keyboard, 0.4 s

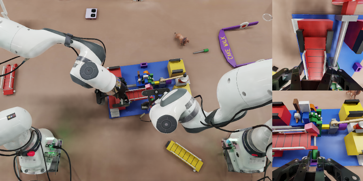R 80 935 290, -6 87 49, 99 -1 13, 17. L -43 920 316, 38 92 4, -14 2 99, 56. Camera 1027, -1 94 35, 100 1 0

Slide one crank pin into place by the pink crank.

R> a1 x17 L> d1 r3 s1 z16
